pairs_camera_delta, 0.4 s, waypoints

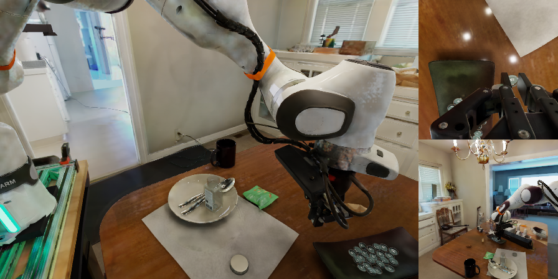R 250 185 481, 0 88 48, -17 -47 87, 16. Camera 485, -2 -89 -46

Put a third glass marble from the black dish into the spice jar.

position x=-71 y=-39 z=+14 rotation rx=-1.2 ry=-6.3 rz=-4.2 grip=-16
